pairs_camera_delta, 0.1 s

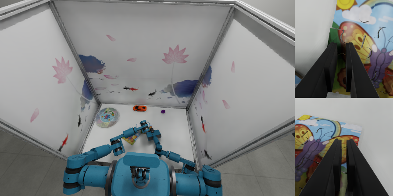R 40 357 1373, -23 -32 92, 97 -20 17, 5. L -55 349 1377, -6 42 90, 99 -10 11, 10. Camera 1294, 1 -65 -76

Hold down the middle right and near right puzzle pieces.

R: position x=+0 y=+0 z=+0 grip=-1 | L: position x=+0 y=+0 z=+0 grip=-4
